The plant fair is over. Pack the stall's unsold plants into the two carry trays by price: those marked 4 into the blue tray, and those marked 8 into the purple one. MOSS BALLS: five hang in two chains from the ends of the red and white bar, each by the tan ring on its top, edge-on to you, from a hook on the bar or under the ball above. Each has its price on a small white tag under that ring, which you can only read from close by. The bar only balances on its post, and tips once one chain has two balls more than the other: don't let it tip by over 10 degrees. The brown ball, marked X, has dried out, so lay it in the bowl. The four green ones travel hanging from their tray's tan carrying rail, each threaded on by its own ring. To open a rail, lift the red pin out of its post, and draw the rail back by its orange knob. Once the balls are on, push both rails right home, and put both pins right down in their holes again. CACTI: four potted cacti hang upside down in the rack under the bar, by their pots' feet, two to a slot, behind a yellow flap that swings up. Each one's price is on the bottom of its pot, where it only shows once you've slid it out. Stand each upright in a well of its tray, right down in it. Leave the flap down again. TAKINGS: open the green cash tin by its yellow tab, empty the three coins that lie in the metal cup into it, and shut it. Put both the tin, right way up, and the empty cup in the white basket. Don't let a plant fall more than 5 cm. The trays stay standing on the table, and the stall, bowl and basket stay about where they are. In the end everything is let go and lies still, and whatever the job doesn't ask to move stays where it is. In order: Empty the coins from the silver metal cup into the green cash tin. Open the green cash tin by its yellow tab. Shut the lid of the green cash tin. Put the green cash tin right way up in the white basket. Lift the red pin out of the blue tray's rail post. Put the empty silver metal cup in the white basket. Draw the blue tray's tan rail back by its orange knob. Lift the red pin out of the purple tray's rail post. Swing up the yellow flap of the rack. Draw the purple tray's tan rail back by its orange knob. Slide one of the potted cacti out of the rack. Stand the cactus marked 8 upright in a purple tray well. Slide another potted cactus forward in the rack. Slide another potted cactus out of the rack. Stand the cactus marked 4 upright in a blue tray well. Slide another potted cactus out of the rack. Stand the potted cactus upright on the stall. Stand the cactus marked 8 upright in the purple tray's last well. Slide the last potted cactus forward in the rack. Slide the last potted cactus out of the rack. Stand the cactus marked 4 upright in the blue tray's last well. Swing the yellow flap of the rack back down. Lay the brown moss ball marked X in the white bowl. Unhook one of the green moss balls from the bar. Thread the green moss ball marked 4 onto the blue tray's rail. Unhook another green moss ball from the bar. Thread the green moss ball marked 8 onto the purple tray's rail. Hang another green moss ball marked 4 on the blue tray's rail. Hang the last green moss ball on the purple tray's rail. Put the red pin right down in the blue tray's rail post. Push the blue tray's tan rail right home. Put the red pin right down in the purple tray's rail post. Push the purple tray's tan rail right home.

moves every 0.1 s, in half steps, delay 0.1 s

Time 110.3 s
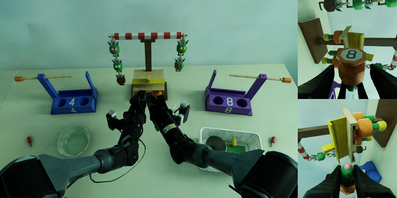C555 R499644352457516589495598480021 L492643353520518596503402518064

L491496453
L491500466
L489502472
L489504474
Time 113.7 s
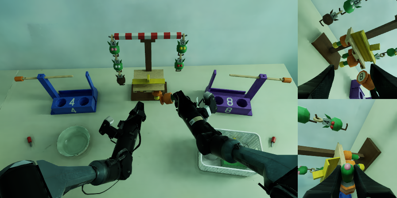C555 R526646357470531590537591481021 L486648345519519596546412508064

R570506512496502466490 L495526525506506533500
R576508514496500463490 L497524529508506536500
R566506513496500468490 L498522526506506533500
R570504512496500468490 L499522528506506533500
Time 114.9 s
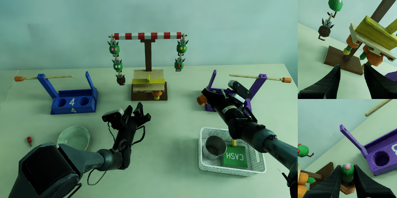C555 R561649363492550586579556475021 L483659356519519596586449493043

R572502516492498468490 L503518535510508531500
R579508517488496465490 L502518538512508535500
R569510515488498470490 L502516533510508531500
R574512515488496468490 L504516537510508531500
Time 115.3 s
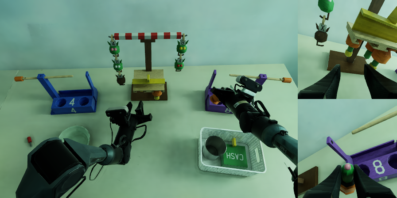C555 R572648365499554584588540475021 L483661360521518596593466486043

R578514515487496466490 L504516541512508532500
R571512514488498473490 L504514537511506528500
R568512513485496472490 L503514535511506528500
R561512513486496474490 L504514534511506526500
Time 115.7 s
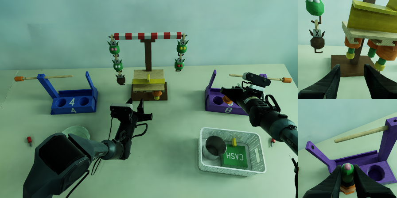C555 R583649367507558581594523476021 L484663365522516596597484481043

R560512511487496475490 L504512532510506524500
R552512508489496479490 L502512529509506520500
R541516510490498485490 L501508520507504512500
R532518510492498489490 L500506513503502505500
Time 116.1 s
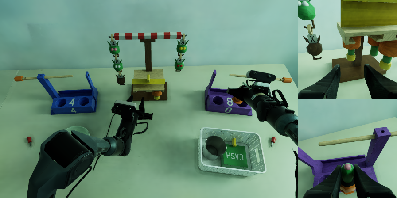C555 R591650369512561578597510478021 L484665369523514596597497477043

R527518508494498492490 L500504509
R524518507494500494490 L498504510
R522516507494500494490 L498504510
R523514508495500496490 L500504509
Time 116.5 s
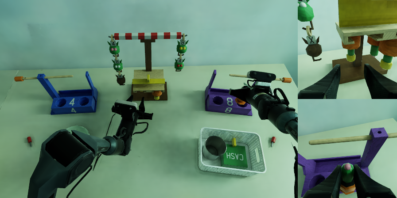C555 R594653370513563576598505479021 L484665370523514596597499476043

R523514508495500496490 L499504507
R519512506 L499504503
R515508503 L499504503
R513506502
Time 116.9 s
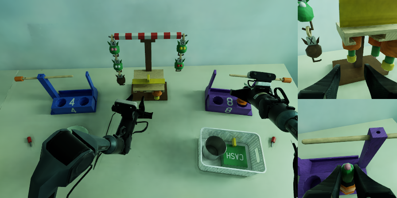C555 R596654371514564576598502480021 L484665370524514596597499476043

R510504502
R510504502
R510504502
R508504502
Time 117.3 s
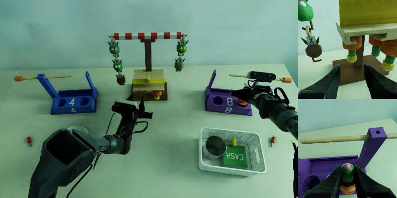C555 R597655371515564576598501480021 L484665371524514596597499476043

R505502502
hold
hold
hold
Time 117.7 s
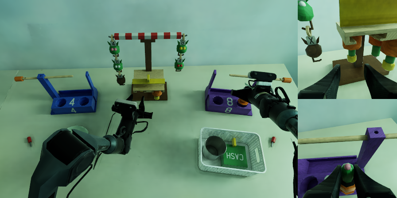C555 R598655371515564575598501479021 L484665371524514596597499476043

hold
R500514500 L505502518
R503530501502502499490 L511504537
R501526502 L513506550
R500516500 L513506550
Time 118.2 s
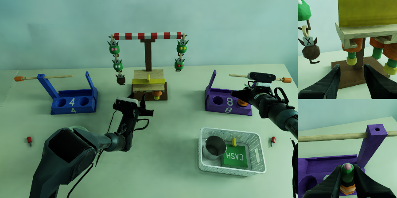C555 R598657371515565575598501479021 L485666374524514596597498477043

R500504500 L508506536
R500500504 L507506530
R499500507 L507504526
R500500509 L506504524
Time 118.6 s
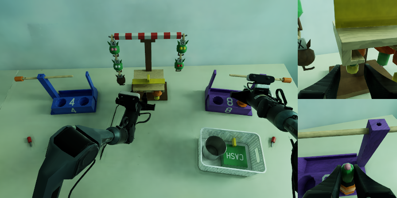C555 R598659371515565575598501479021 L487667381524514596597497477043

R501500511 L506502520
R499498512 L505502518
R498498510 L504502512502500504500
R499496507 L501502506
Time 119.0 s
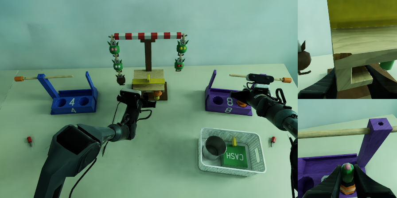C555 R598660372515565574598501479021 L488667385524514596597497477043

R498494505
R498500505
R497506504
R497506504 L501496502
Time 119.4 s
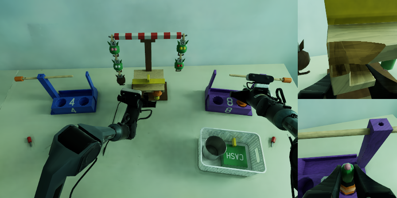C555 R598660372516565574598501478021 L488668385524514596597498477043

R496504502 L500496500503500501476
R496502502 L500498500503500501476
R496502502 L500498500500500500488
R496502502 L500498500500500500495
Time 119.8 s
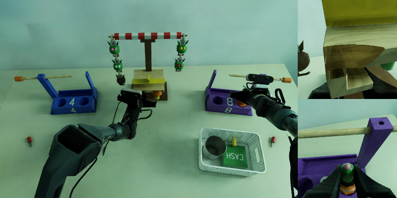C555 R598661372516565575598501478021 L488668385524514596597499476023

R496502502 L500498500500500500495
L500498500500500500495
L500498500500500500505
hold
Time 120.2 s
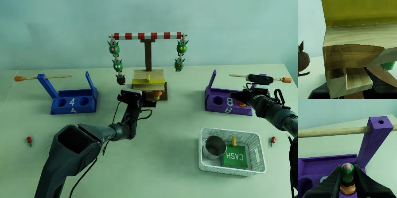C555 R598661372516564575598501478021 L488668385524514596597499476023

hold
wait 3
R499504494513500495490 L498500476
R498508488523502492490 L501502454
R499506489520502494490 L500502457
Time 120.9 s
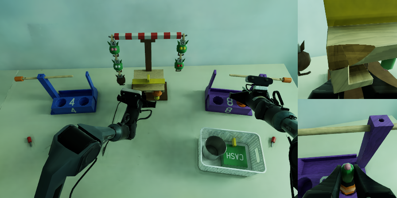C555 R598662372517561577598501478021 L487668384523514596597500476023

R499506489518500495490 L503502455
R497506490517500498490 L503502455
R497508490515498499490 L502502456
R498508492513500500490 L503502462
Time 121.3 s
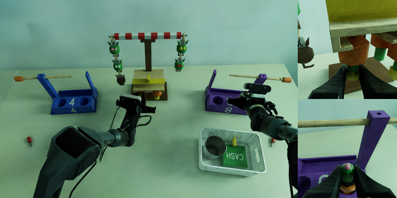C555 R598663370519551584598500478021 L487668378524513596597501476023

R497512495507500501490 L502502474
R498518496 L502502483
R499522498 L501502488
R500526496498500501490 L502502490
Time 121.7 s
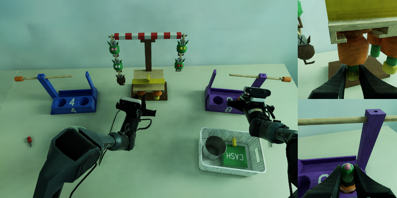C555 R598664370519546587598500478021 L488668375524513596597501476023

R499528494 L502502490
R499518494 L502502490
R499512494 L502502492
R499506494 L502500495
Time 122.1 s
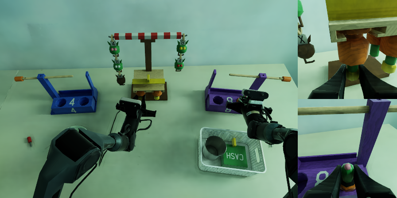C555 R598667370519546587598500478021 L488668374524513596597500476023

R499504494
R497504495
R499504494498500501523 L500500500500500500535
R499504494498500501523 L500500500500500500535
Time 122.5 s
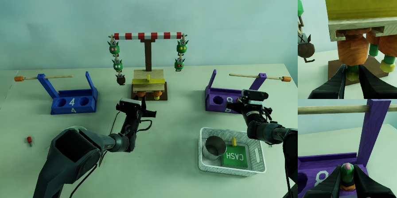C555 R598667370519546587598500478025 L488668373523514596597500476030

R500504496498500501515 L501500502500500500522
hold
hold
hold
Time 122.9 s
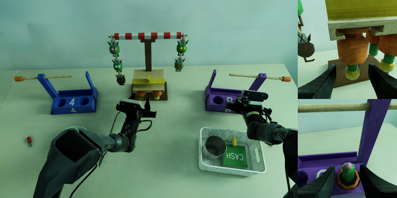C555 R597668369519546587598500479043 L488668373524513596597500476058

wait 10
R494482476 L490496476496502497487
R488464452 L482492453494502494487
R485450438 L476488434494502492493
R487462455 L483486448498502492500
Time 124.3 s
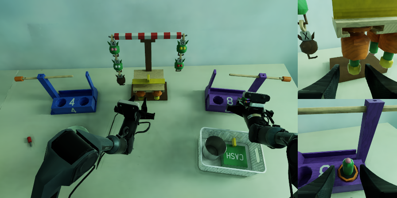C555 R596665364519547586598501479043 L486668369524516596597498476045

R464472471502492499514 L484478461495504487500
R438480481504484500514 L478472471491504480500
R418480482504480500507 L474470473488506477500
R409484492506476499500 L472474474485506476500
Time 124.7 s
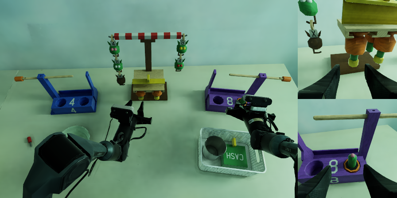C555 R591660358515546587598501483057 L483664363526517595596489475044

R408484502511476499500 L469478476485506476500
R406486507512474498500 L471480475485506476500
R431486507511482499500 L478488480488504482500
R430488508511482499500 L478488480486504482500
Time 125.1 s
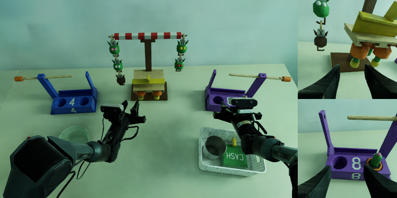C555 R576659357503544590600500496057 L479659359531520593593473475044

R422490507512478501500 L476484476486504482500
R412492509512476501500 L470480473484504479500
R431498507507482501500 L477486478489502483500
R430500505507482501500 L477486478489502483500
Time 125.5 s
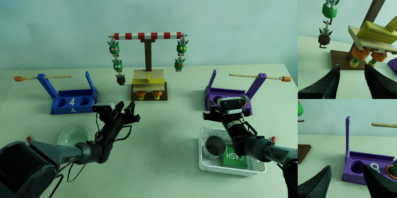C555 R564657358493539592600500508057 L475656356534523591589461477044

R422498507510480502500 L473484476488502482500
R410496510513476502500 L467480472486502478500
R428494509510480502500 L474486477489500483500
R429492511511482503500 L475486475487500484500
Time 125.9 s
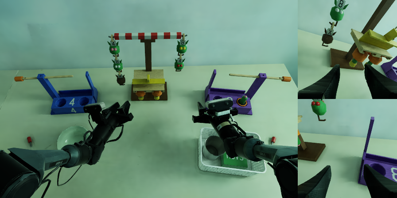C555 R553658358483537591598500519057 L471652353536524590584450480044

R421490513512480505500 L472482472486500482500
R409490512514478504500 L465478469486500478500
R426490510511482503500 L473486476489500483500
R426492510514482504500 L472486474489498483500
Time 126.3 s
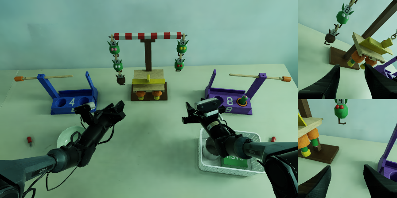C555 R541657359472533590596501529057 L467648350538526589578439484044

R419492509514480504500 L468482470488498482500
R413490510514480506500 L462478468487496480500
R427490507512484505500 L470486473489498483500
R438490506510486506500 L473488476491498487500
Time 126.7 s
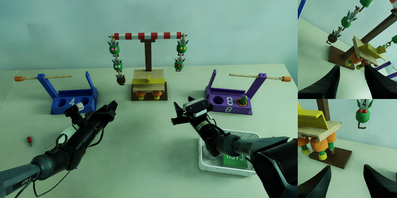C555 R529657360463528588592500539057 L463643346539526588570430490044

R445492507510488506500 L476490476493498490500
R447494508510488506500 L477490478493496490500
R454494507510490506500 L480494479494498492500
R459494504509492504500 L482496483494498494500
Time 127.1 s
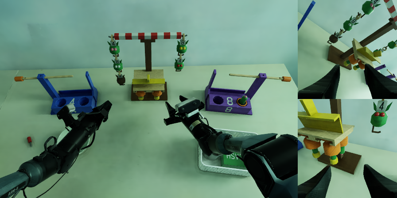C555 R521657361457524587590501544057 L459640343539526588565424494044

R466492504509492504500 L485500485495498496500
R469492505506494503500 L488500486495498498500
R472492506506494503500 L488502486495498498500
R472494503506494503500 L488502486496500497500
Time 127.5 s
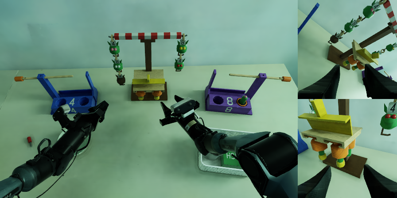C555 R517657361454522586588501547057 L457638342538526589562422496044

R472496503506494503500 L487502489496500497500
R477496503506496503500 L490504490
R481494503505496504500 L494504492
R488494502 L496508493
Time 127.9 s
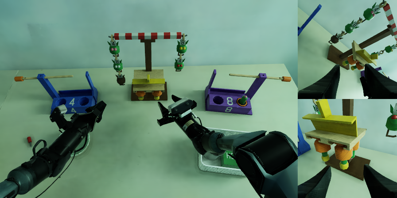C555 R515657361452521585587501549057 L456637341539526588560420497044

R490494503 L496508493
R490494503 L496508493
R490494503 L497508495
R493496504 L497506495
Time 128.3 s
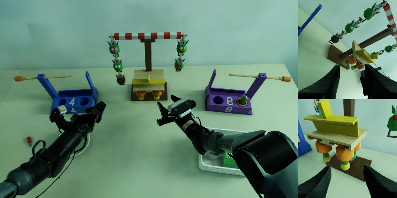C555 R514657361451520585587501550057 L456637340539527588560420498044

R495498503 L498504496
hold
hold
hold
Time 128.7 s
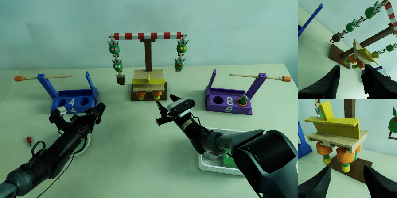C555 R513656362451519585587502550057 L455638340539527588561421498044

hold
R487502518
R478502532502502499500
R475504538
R486510525
R492514523494504497500
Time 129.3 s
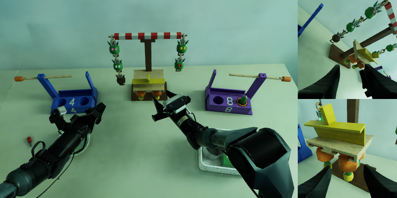C555 R509655366449516585586501551057 L455638340539527588561421498044

R493514522494504497500
R493512522496504497500
R494512519
R496512518
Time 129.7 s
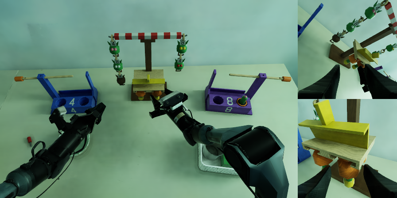C555 R507656370450516585586502551057 L455638340539527588561421498044

R498510517495504496500
R498510517495504496500
R497510515496504497500
R500510509
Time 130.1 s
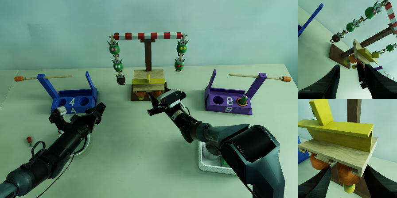C555 R505656372450516585586501550057 L455638340539527588561421498044

R503510505
R505510502496502497500
R505508502
R505508502496502497475
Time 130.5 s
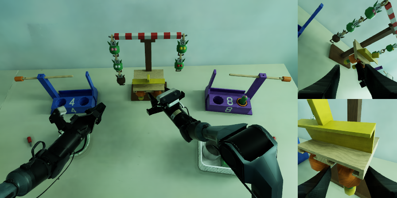C555 R505657373450516585586502550057 L455638340539527588561421498044

R505508502496502497475
R504508503496502497488
R503506501496502497491
R503506501496502497491
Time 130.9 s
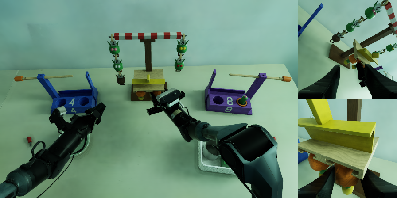C555 R505657373451517585587501550042 L455638340539527588561421498044

R504506498497502499491
R504506498
R502504499
R501504497
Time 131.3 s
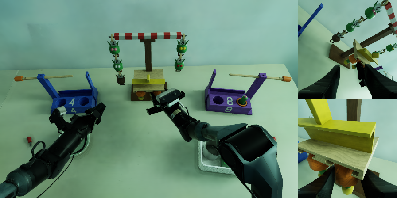C555 R505657373451517586587501549042 L455638340539527588561421498044

R501504497
R502504499
R502504499
R501504497
R501504497
R501504497
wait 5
R500504470
R500506441
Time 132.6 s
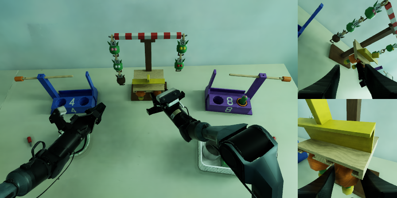C555 R505657373451517586587501549042 L455638340539527588561421498044

R501506447
R498506440
R496506429
R496506441
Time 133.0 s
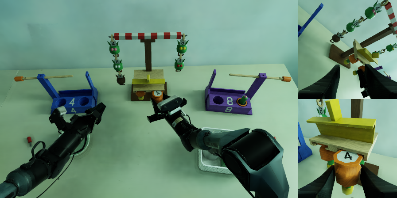C555 R506658363452518586588502548042 L455638340539527588561421498044

R496496471 L521502500497500486500
R492462502512498505490 L541504501492500472500
R496444509509506520490 L559506500488500461500
R497438504502514533490 L567510503488498456500
